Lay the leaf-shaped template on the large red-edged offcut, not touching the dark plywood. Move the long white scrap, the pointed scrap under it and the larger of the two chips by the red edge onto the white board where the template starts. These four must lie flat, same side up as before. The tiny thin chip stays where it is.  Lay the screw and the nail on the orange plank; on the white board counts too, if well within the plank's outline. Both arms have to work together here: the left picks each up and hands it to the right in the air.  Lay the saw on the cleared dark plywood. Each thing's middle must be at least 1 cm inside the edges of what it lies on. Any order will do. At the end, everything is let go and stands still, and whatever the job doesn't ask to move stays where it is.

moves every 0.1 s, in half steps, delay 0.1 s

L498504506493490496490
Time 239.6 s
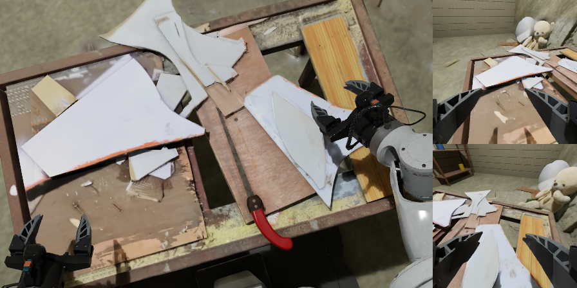C578 R557734326456558569584501554079e589686204 L424732264501555583600499499079e466670148

L495510511485482494490
L498510524478472490484
L497516528469462485489
L500516533469460485484
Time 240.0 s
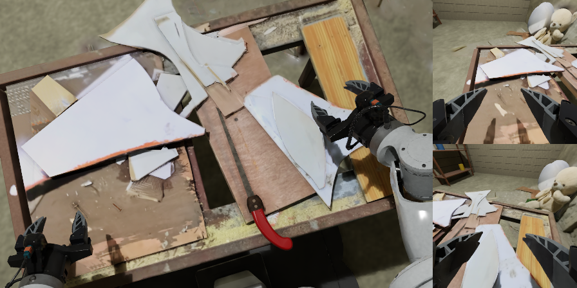C578 R557734326456558569584501554079e589686204 L422736265491569572598494518062e468675152

L500518533470458488489
L503522528469458485484
L503506526486478490489
L501530502470474490494e384514525
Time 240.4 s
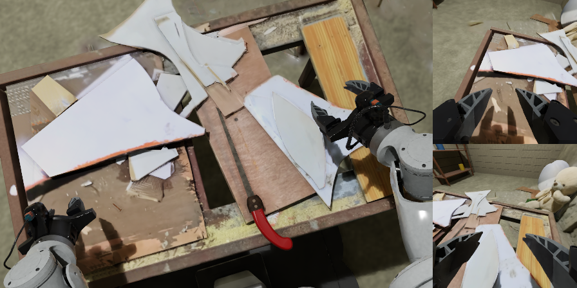C578 R557734326456558569584501554079e589686204 L421740270481582554588491546042e469686165

L504540501460462485489e418534567
L505544503455454484489e447550606
L508568500457458484488e463544600
L513590497462464486493e471534587
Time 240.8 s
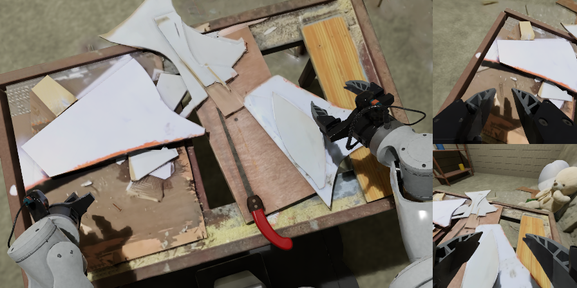C578 R557734326456558569584501554079e589686204 L421746270478592534576494565027e457689172

L514600493477482492500e465512545
L512590493492498498500
L506568487
L507550489e466490495
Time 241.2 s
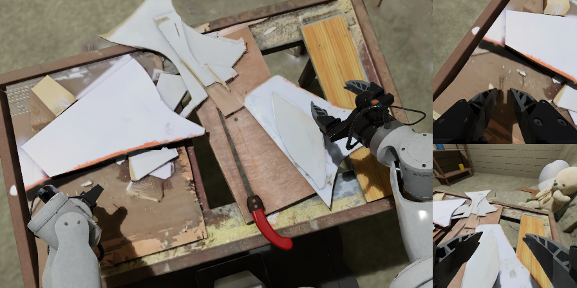C578 R557734326456558569584501554079e589686204 L423764269479596519567500574023e451692180

L501524496e468492496
L501508498
hold
hold
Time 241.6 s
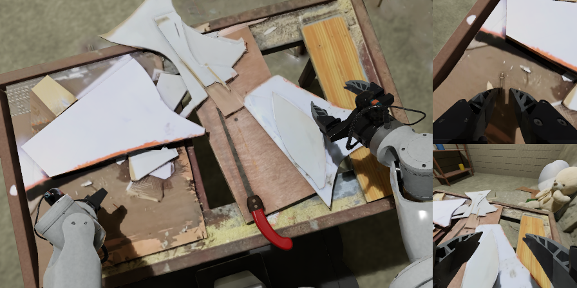C578 R557734326456558569584501554079e589686204 L423769268480596518567500574023e447691180

hold
L498504499
L499508498500504500500
L497510497
L497510495e474490495
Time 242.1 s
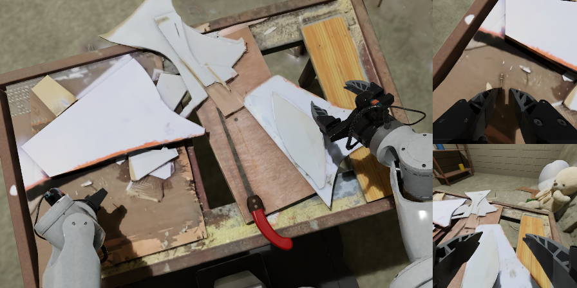C578 R557734326456558569584501554079e589686204 L423770268480596519568500573023e445691180

L497510495500504500500e470488496
L497510497
L499512496500504500500
L499510496
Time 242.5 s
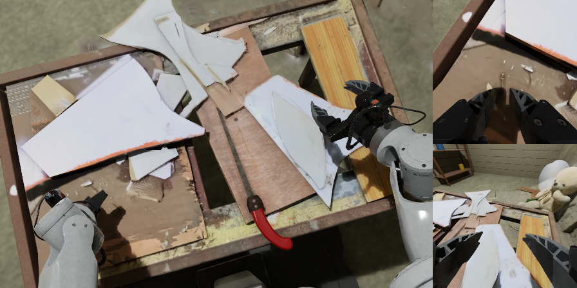C578 R557734326456558569584501554079e589686204 L423772268481596520570499571023e442689179

L497508495
L499508496e485496500
L501508498e485496502
L500500500
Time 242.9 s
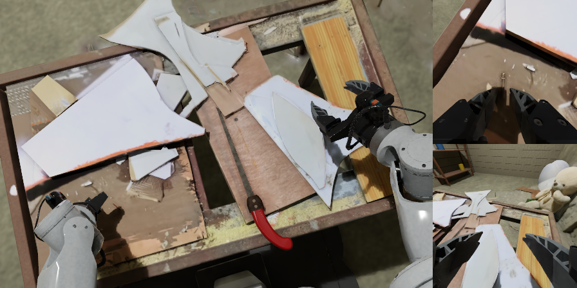C578 R557734326456558569584501554079e589686204 L422773268480596520570499571023e440689179

L500500500
hold
hold
L501500498500500500477
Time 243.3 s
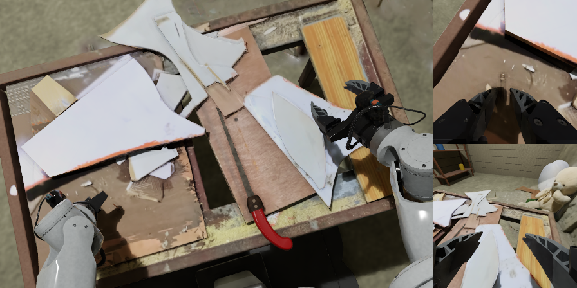C578 R557734326456558569584501554079e589686204 L422773268481596520570499571023e440689179

L501500498500500500477
L500500500500500500491
hold
hold
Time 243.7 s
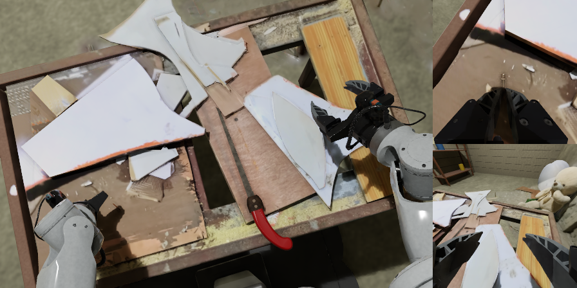C578 R557734326456558569584501554079e589686204 L422773268481596520571499571005e439688179

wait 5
R484498492490500506488 L504476501502502499496
R467498483482500512488 L510450503503504495496
R442490476472498521483 L527430515512512476496
R426490466462498527488 L545424526521522460496
R417484470461498529483 L552432530524524457496e431452478
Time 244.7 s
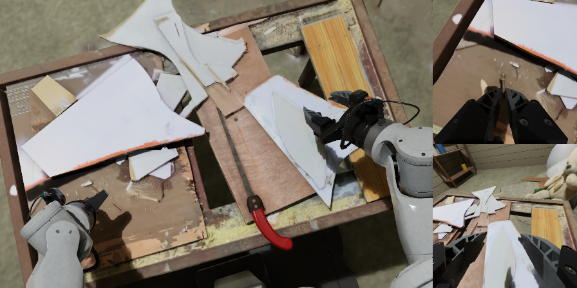C578 R548734320447565555583524551058e588687207 L430761271501596529575480563005e435685176

R415488469459498530488 L562442533524524457496e426452489
R415490471459500530483 L568456531521526458496
R415494471457500530488 L576464533522526456496
R419508464456496526483e596468573 L577470537522526456496e457484530
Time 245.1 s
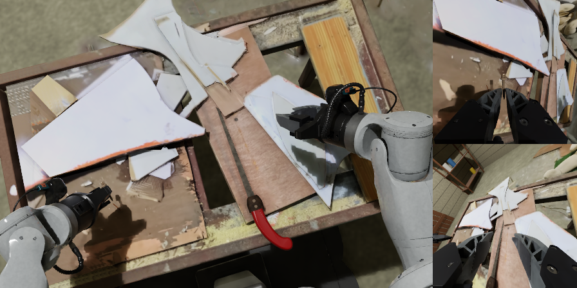C578 R532732314434565538575553540039e588689214 L444751277535585541573449544005e426679175

R412514458449494528488e572476581 L578476539522526456496e453486545
R407520459444494531487e538490583 L577484537522526456496
R409524468447496529492e509502577 L581484536521526454496
R430524483464498519500 L586486542517524459496
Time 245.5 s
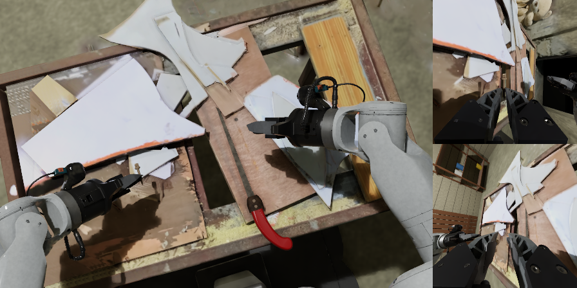C578 R515733307420558516560578519020e598687226 L461745285568559543557420519005e420678183

R444522493476498514500 L592488545518520463496e498520586
R453516498487498509500e491504535 L605488551510512480496e513524568
R465516501e506496533 L611496550
R484510500 L609482550
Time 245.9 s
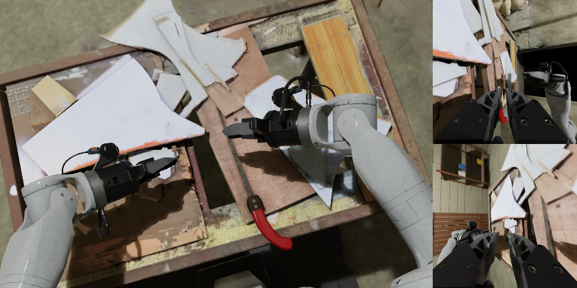C578 R504737306415552507552585507018e596688234 L481743295583541539541409507005e422683197

R494504498 L590484543
Re526482519 L562490531e510508532
Re533478525 L546492523e495498528
R504504499 L519502507
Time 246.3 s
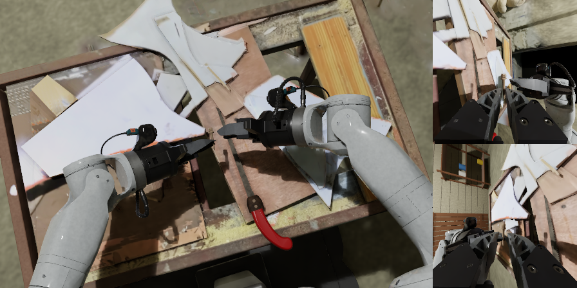C578 R502738306415552506552585507018e598687238 L498741303583539539540409506005e429688204

L508500502
hold
hold
hold
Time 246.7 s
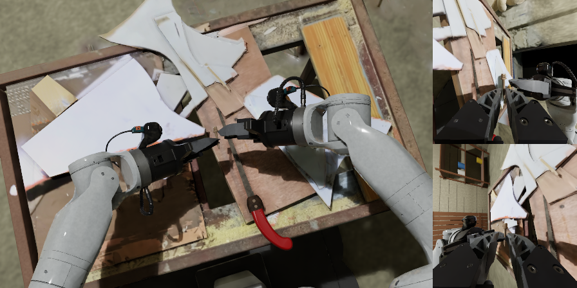C578 R502738306415552506553585507018e599686239 L499741303583539539541409506005e429688205

hold
hold
hold
hold
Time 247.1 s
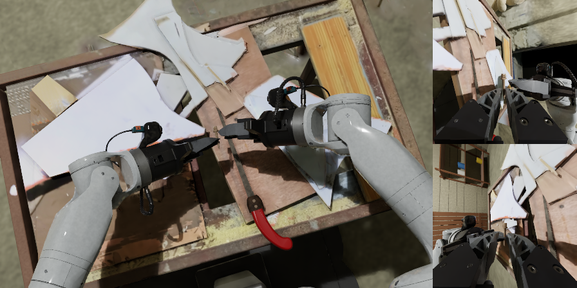C578 R502738306415552506553585507018e599685240 L499741303583539539541409505005e429688205

R488510499
R477520500
R473520499e498498522
R477514500e505492528
R492508500501498498482
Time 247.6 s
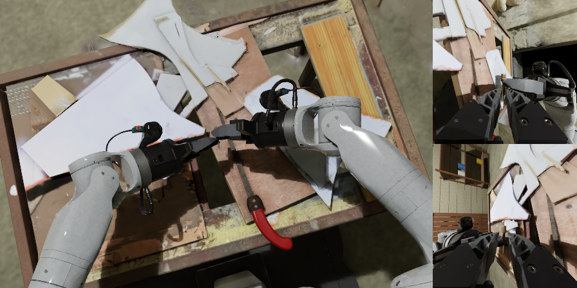C578 R498741306415552506552585507018e598686242 L499741303583539539541409505005e429688205

R496502499500500500482
R500500500500500500494
R498500499500500500494
R498500499500500500494
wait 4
L500500500500500500514
L500500500500500500513
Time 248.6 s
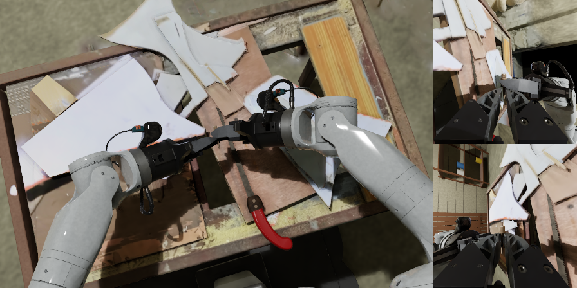C578 R498742306415553506553585507006e599685243 L499741303583539539541409505007e429688205

L500500500500500500509
hold
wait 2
L478494490499498502500
L458488479
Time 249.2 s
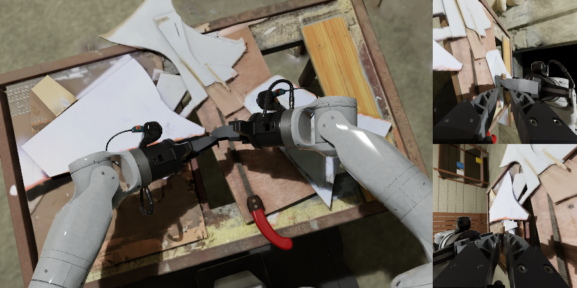C578 R498742306415552506553585507006e600684244 L498740302583540539541409506017e427687203

R526488503 L434494468490486520500
R552478508e550462513 L423500461480476536500e452460433
R591482532503500480494e565442528 L424500453480474538500e450454437
R615490549506498460494 L422508450479476540500
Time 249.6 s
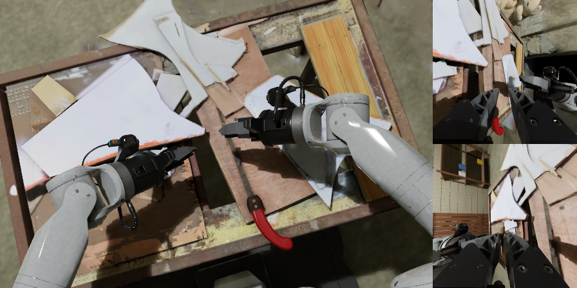C578 R505740307416554506555584506006e604681245 L484741296569558544555419521017e421682194

R616488570509500459494 L427516449479476540500
R614498578508500461494 L426518451479476540500
R610508583506500460494e520452557 L428524450477474539500
R611514589507502458494e511454561 L429528454479474540500
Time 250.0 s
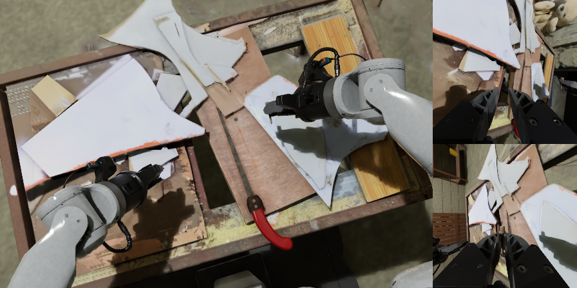C578 R531740322438578509579561510006e611671254 L465747285533585541571449549017e417676186

R608522591507500456494 L433536455480474538500
R602528591507500458494 L436542454478474538500e528524495
R594536591506500460494 L443548456478476538500e538534506
R590544588506500462494e463490561 L448554461478476536500
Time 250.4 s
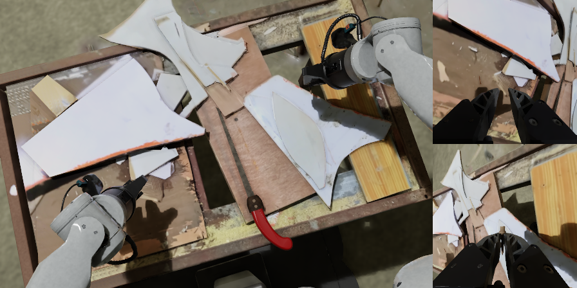C578 R551746338463592512593536512006e610667264 L451754276503595531571476566017e419678185

R582554582506502462494e456488565 L464554474482480530500
R582562580506502460494 L476550483485482525500
R554566560504500468494 L488542491493490513500
R539568541502500476494 L495536497
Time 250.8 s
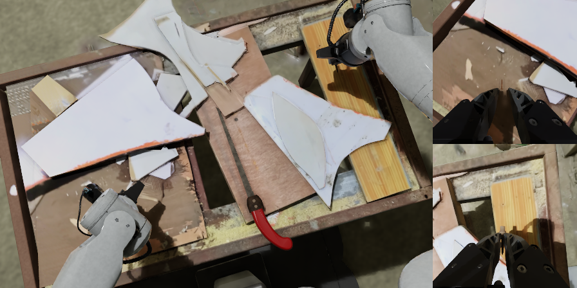C578 R570760356493598517599505513006e599667276 L444766271479596518563500578017e426685188

R519556522501500488494 L494520498
R510542509 L498506499
R505520503e486494515
R502506499e497492510
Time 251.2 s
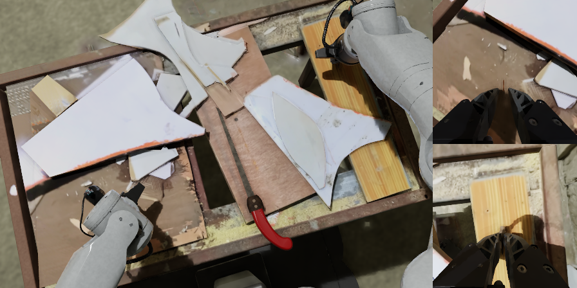C578 R571770358497598517599501513006e591668281 L443768270478596518563500578017e427685189

R506498502501500498514
R506498502500500500512
R504498501500500500508
R506500502
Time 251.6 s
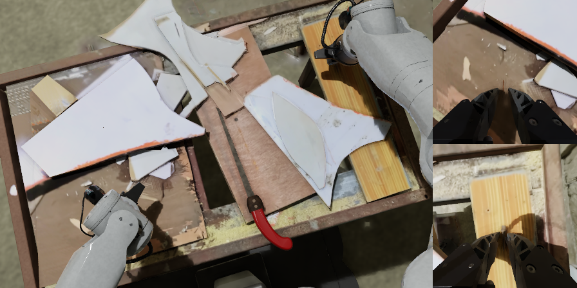C578 R572769358497598517599500514017e590667282 L443768270478596518563500578017e427685189

hold
hold
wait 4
L501512498
L499524498
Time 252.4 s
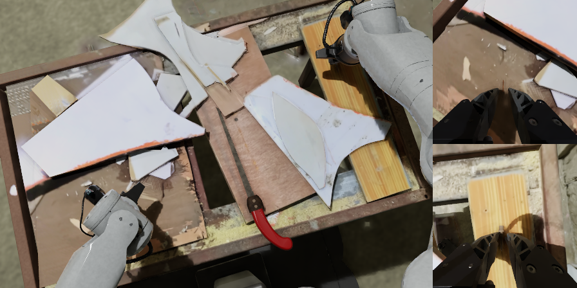C578 R572769358498598517599500513017e590667282 L443769271478596518563499578017e427686189

L499526496498502499500
L499520496
L501510498
L501504498
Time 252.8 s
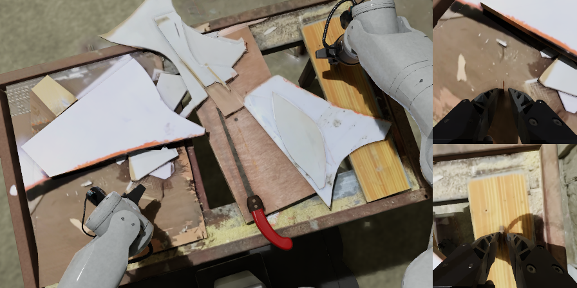C578 R572769358498598517599500513017e590667282 L443773270479596518563500577017e428686189

L500500500500500500483
L500500500500500500483
L501502498498500499495
hold
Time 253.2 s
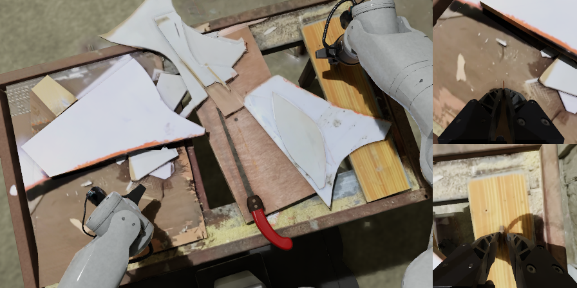C578 R572769358498598517599500513017e591667281 L443773270479596518564500577002e428686189

hold
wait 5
R495474495499500502500 L502478501501502498499
R490448489499500504500 L506456502501502496499
R467424468497500520500 L512444509511512480499
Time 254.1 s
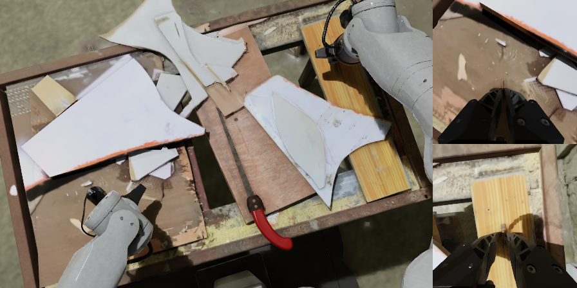C578 R571766358497599517599501513017e594666280 L443770270480596518564499577002e426685188

R444414446495500536500 L521446514522522464499
R434422431496500540500e582462456 L519448513522526462499
R428436421496498538500e571458457 L527450514522526462499
R424450412495496536500 L530456520522526462499
